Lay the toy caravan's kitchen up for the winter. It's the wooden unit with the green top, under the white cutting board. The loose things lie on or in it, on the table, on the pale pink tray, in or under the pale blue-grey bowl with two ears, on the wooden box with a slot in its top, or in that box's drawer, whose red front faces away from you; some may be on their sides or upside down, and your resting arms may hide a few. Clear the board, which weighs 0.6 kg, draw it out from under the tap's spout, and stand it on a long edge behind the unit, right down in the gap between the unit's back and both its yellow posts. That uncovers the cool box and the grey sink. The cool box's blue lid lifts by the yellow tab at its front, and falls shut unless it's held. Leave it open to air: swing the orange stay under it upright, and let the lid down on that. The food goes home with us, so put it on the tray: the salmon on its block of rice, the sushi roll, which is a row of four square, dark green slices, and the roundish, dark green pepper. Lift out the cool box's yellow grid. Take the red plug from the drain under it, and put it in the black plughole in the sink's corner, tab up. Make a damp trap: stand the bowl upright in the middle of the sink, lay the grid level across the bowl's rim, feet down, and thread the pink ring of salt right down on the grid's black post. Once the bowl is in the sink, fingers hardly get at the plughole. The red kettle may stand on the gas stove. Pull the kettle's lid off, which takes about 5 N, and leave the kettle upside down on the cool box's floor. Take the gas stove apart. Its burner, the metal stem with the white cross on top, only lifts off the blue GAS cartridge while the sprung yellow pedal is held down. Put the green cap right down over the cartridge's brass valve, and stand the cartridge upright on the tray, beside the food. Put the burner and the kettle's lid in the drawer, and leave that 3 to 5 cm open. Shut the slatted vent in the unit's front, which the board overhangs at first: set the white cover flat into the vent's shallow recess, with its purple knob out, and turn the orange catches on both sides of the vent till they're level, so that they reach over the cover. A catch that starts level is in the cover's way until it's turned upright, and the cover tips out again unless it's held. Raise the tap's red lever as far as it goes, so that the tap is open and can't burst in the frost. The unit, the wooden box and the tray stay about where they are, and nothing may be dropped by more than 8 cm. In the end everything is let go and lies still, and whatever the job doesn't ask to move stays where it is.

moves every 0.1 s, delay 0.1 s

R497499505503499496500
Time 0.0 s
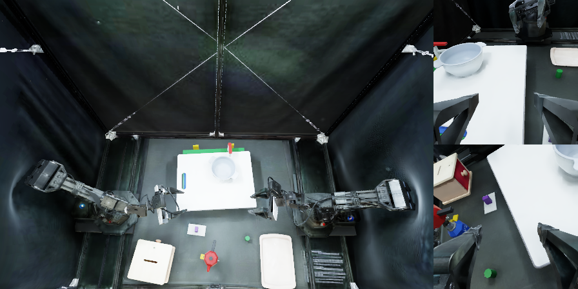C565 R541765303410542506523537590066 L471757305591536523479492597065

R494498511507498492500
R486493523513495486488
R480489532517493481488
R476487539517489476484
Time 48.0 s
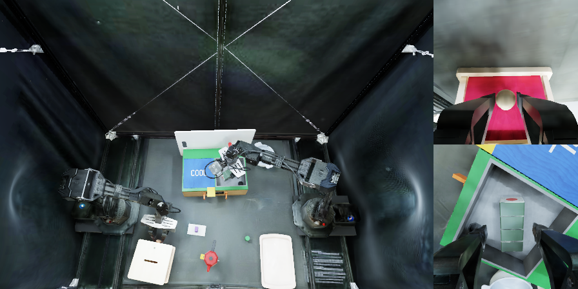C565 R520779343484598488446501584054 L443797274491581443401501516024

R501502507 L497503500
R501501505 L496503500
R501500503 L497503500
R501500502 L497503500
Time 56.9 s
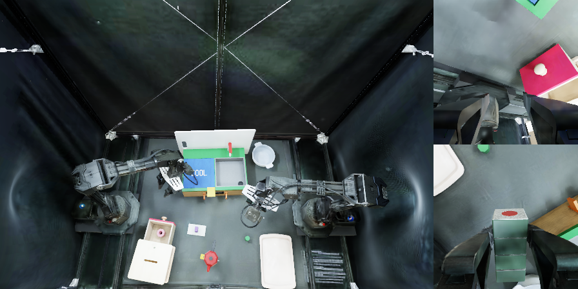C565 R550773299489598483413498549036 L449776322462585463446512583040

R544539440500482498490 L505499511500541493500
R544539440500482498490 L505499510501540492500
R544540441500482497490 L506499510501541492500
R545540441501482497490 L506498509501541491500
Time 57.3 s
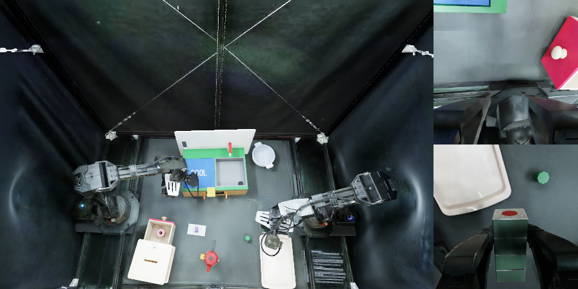C565 R565785277492598480404498527036 L449776323455588483493516599037

R544538445501483498490 L504498509500541491500
R543539447501483497490 L503498509500541492500
R531539465502488497490 L503499509501540492495
R521539481502493497490 L503499508501541492495
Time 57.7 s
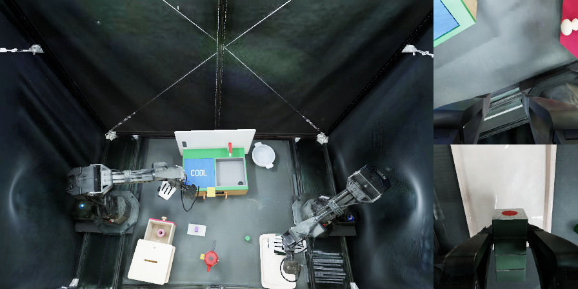C565 R579795258496598478400498506036 L450775324461592504543515589036

R511533495503498498490 L504499508501541491500
R506527500503500498490 L503498508500541491500
R505519502502500497490 L504499508500541492500
R505513504502500497490 L505499508500541492500
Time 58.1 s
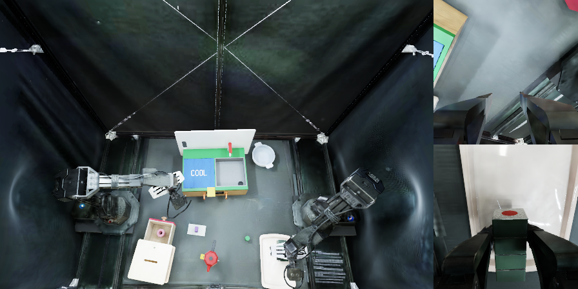C565 R582803254497598478400497503036 L449774325476595520582509556032

R505510505502500497490 L504499507501537493500
R504509504502500498490 L504499506501533493500
R505509505503500498517 L504500504501524495500
R505508505503500497517 L504500503500518496500
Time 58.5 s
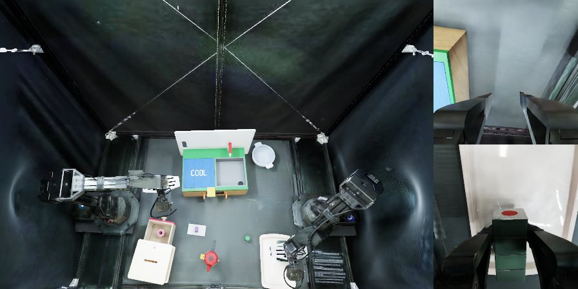C565 R582804253497597478400498503036 L447774327494596526599501516032

R504508505503500497514 L503500503500510498500
R505508505503500497500 L502500502500504499500
R504508504502500498500 L503501501
R504508504502500498500 L503501501
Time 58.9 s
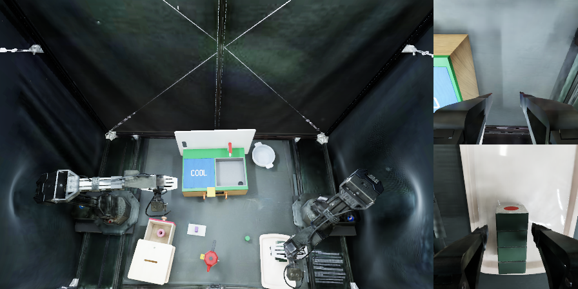C565 R582804254497598478400498503051 L447773327500596527600499506032

R503508504502500498500 L503501501
R504508504502500497500 L502501501
R504508504502500497500 L502501501
R504508505503500498500 L503501501
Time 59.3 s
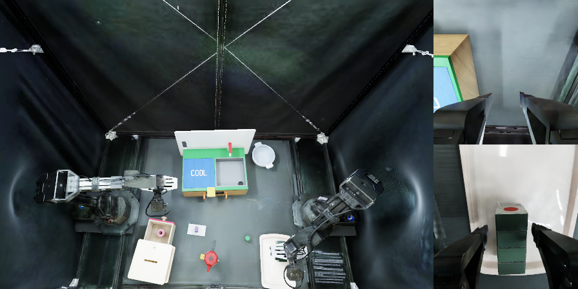C565 R582804253497597478400498503051 L447774327500596527600499506032

R505508505503500497500 L503500501
R505508505503500497500 L502500501
R504508505503500497500 L502501501
R504508504502500498500 L503501501
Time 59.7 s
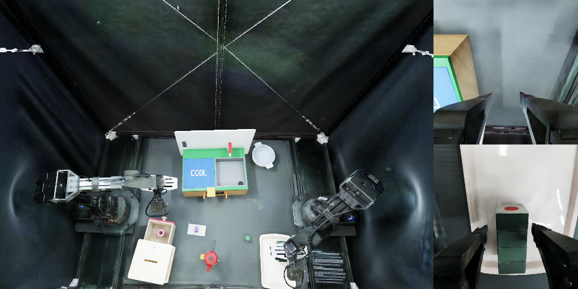C565 R582804254497598478400498503051 L447774327500596527600499505032

R503508504502500498500 L503500501
R503508504502500498500 L502500501
R504508504502500497500 L502501501
R504508504503500498500 L503501501
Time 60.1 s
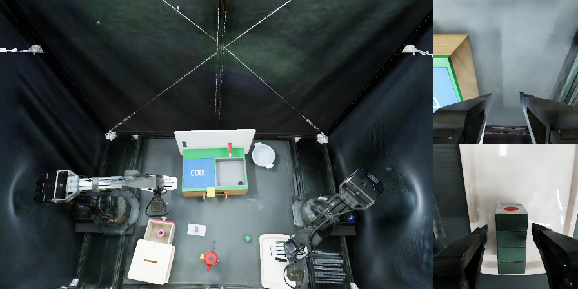C565 R582804253497597478400498503051 L447774327500596527600499505032

R504508505503500498500 L503500501
R504508505503500497500 L503500501
R504508504502500497500 L502501501
R504508504502500497500 L502501501
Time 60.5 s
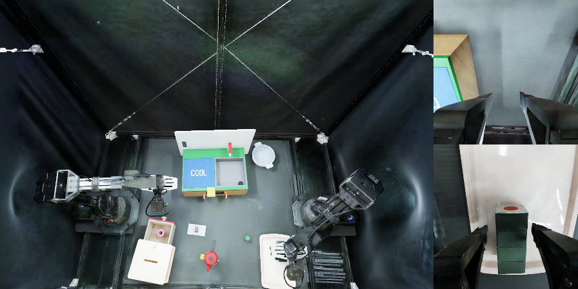C565 R582804254497598478400498503051 L447774327500596527600499505032

R504508504502500498500 L503500501
R504508504503500498500 L503500501
R504508504503500498500 L503500501
R504508505503500497500 L503500501
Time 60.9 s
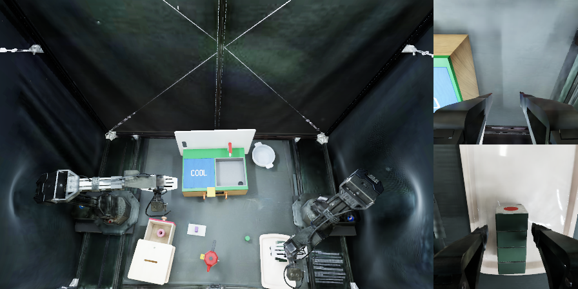C565 R582804254497598478400498503051 L447774327500596527600499505032

R504508504502499497500 L503500501
R504508504502500498500 L503500501
R504508504502500498500 L502500501
R503508504502500498500 L502500501
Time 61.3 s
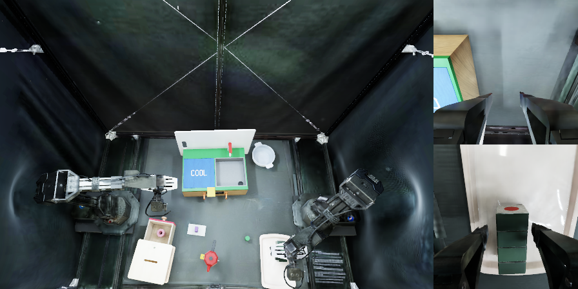C565 R582804254497597478400498503051 L447774327500596527600499505032

R503508504502500498500 L502500501
R504498507503500497500 L502500501
R504488508503500497500 L502500501
R500474514499505500500
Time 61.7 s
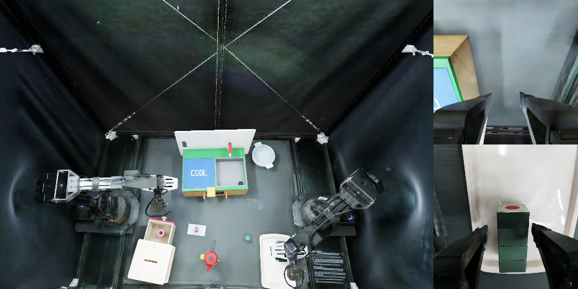C565 R583803254498598479400499502051 L447774327500596527600499504032

R494465519496511503500
R488473525491521507500
R485486530487528509500
R483496533485533512500
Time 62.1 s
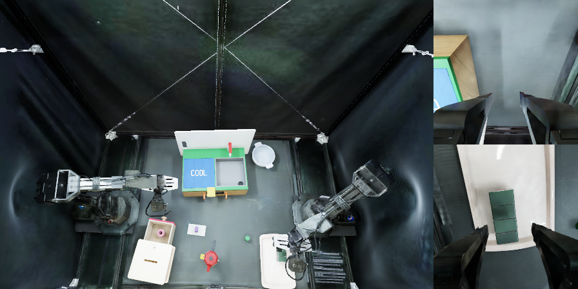C565 R580791260487595471402492518051 L447774327500596527600499504032

R483499533484534513500 L502499500
R483500533485534514500
R482500535486534514500
R480499538487534514500
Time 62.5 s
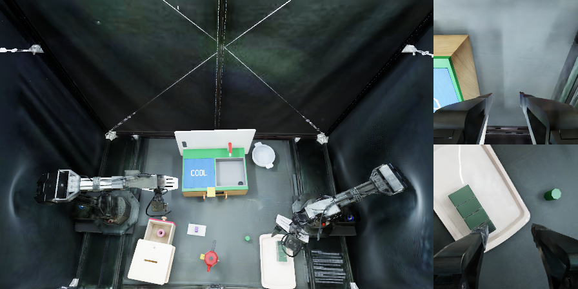C565 R573787270455581463420482557051 L448774327500596527600499504032

R478498540487535515500
R477498544488536513495
R476498547489537512495
R474497553491538510495
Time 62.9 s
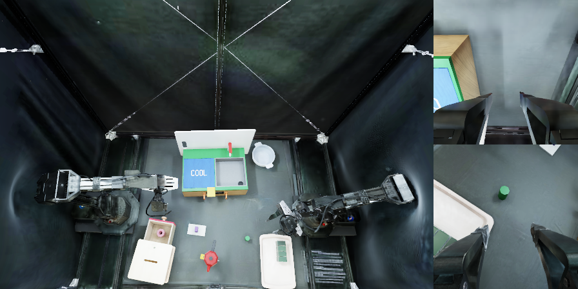C565 R564783284426563476455480587048 L448774327500596527600499504032

R472496556492539509500
R470496561493540507500
R469495564495541506500
R467492567498542506500
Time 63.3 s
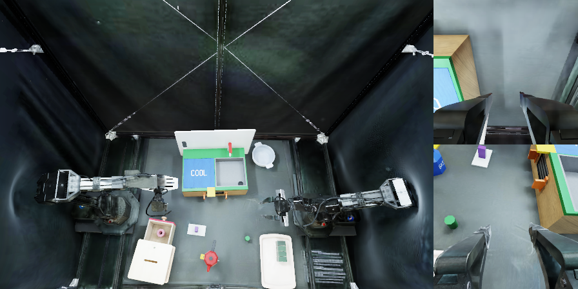C565 R551778305413548513508488599045 L448774327500596527600499504032

R466491567500541506500
R467491565503540505495
R467491563505540505495
R469491560506540506495
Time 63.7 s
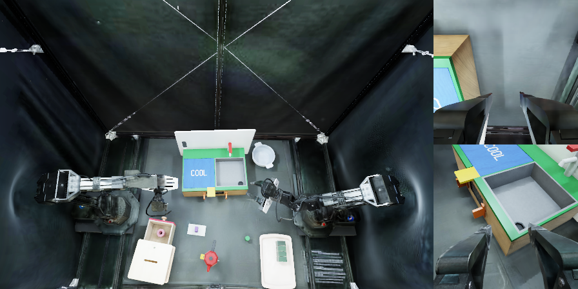C565 R539773329427540555556490582040 L448774327500596527600499504032

R470491557507540507500
R472492554508540507500
R474492553508540508500
R478494551507537508500
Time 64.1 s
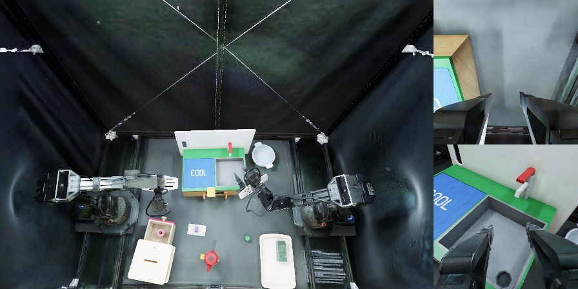C565 R529768345453530583585492552038 L448774327500596527600499504032

R481496548507533508500
R487502544505522505500
R491506541503512503500
R495508534502505501500
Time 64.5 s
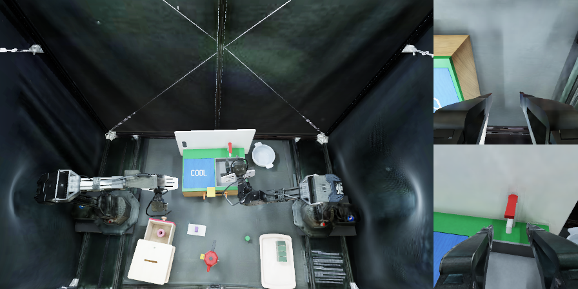C565 R522766361481522596598498520038 L448774327500596527600499504032

R495508526
R496506515
R496504508
R498503504
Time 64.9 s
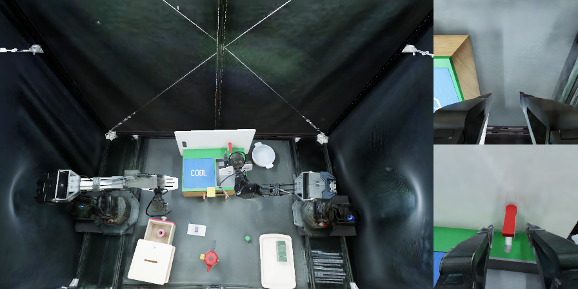C565 R521768368484521596599499517038 L448774327500596527600499504032

R498504504
R499503504501500499494
R498504503501500499494
R499503504501500499488
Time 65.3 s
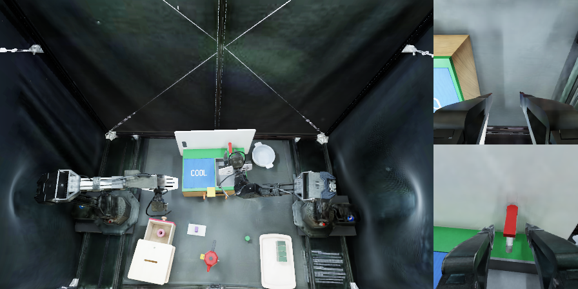C565 R521768368484521596599499517034 L448774327500596527600499504032

R499503504501500499488
R499503503501500499488
R500503504501500499488
R500503504501500499489
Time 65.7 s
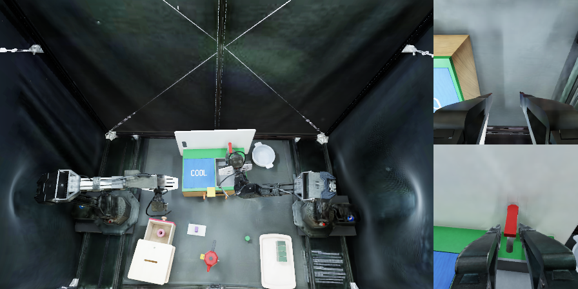C565 R521768368483521596599499517017 L448774327500596527600499504032

R500503504501500499491
R500503504501500499495
R499503503502500499495
R499503503502500499495
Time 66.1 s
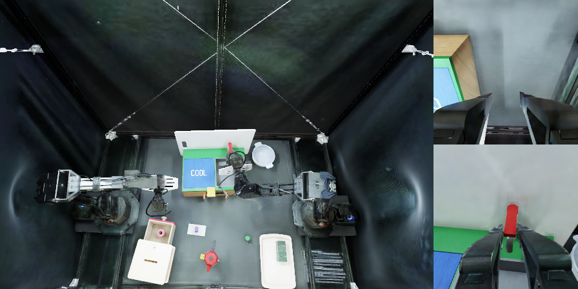C565 R521768368484521596599499517014 L448774327500596527600499504032

R499502503501500499504
R500503504
R499502504
R500502504
R499502503
R499502503
R500502504
R500502504
R500502504
R500502504
R500502504
R499502503
R499500503493500499500
R499498504485500498500
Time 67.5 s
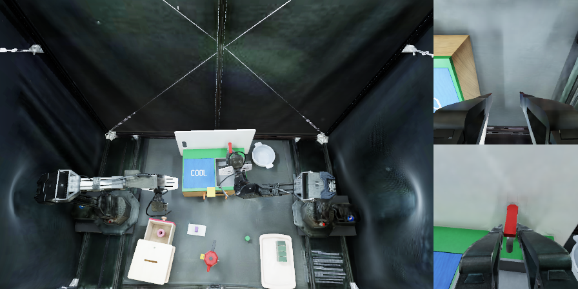C565 R521768368484523596599499517014 L448774327500596527600499504032

R500495505477500499500
R499493504473500501500
R499493505471501501500
R499493506470501502500
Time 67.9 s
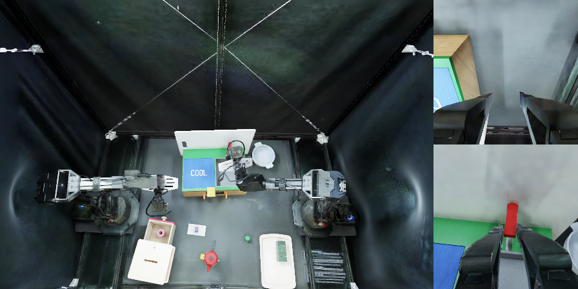C565 R521766369485547587599500517015 L448774327500596527600499504032

R500493506470502502500
R500494507470502502500
R500495507470502502500
R500496507470503502500
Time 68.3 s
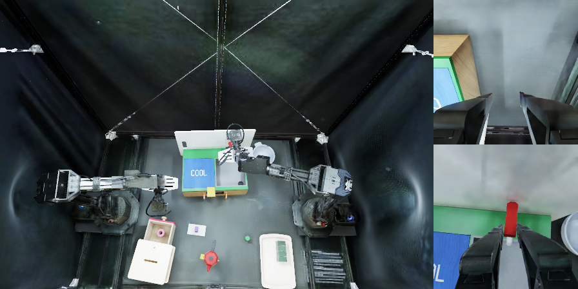C565 R521763370486575565599504516015 L448774327500596527600499504032

R500497506473503501500
R500499506476502500500
R500501504486501500500
R500503501493501500500
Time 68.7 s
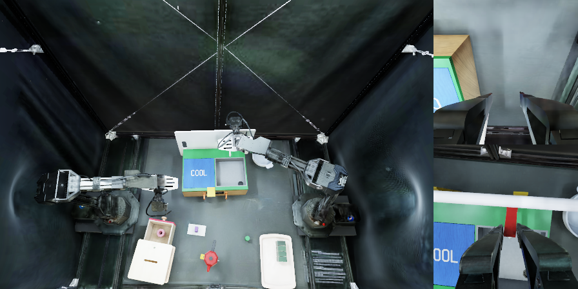C565 R521762372487592538599509512014 L448774327500596527600499504032

R500503502497501500517
R501503502499501500518
R500501501500500500512
R498499499
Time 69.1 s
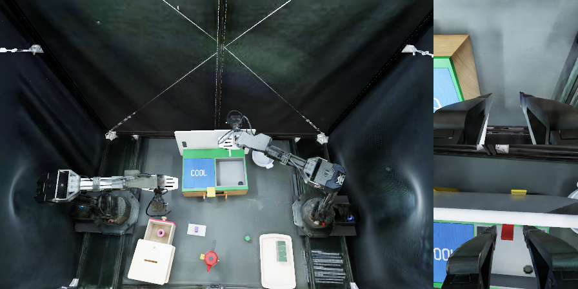C565 R522762373488592536599509510031 L448774327500596527600499504032

R498500499
R498500499
R498500499
R498500499
R498500499
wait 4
R501491495
R502481492
R500478474506496502500
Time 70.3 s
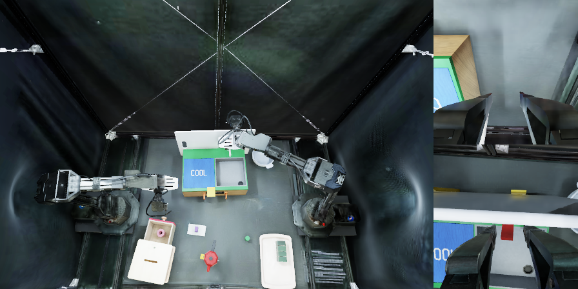C565 R522762373489593536599508510031 L448774327500596527600499504032

R495477458513493505500
R488498439522488508490
R484519430528485509490
R481531426531481509487
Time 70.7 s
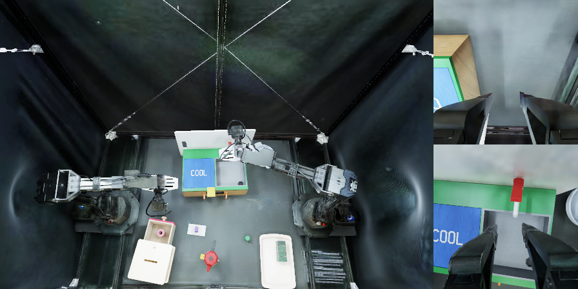C565 R519760355478581555597513521022 L448774327500596527600499504032

R481533426532480508492
R483536430533480507490
R483541431534480506494
R484549438535481506494
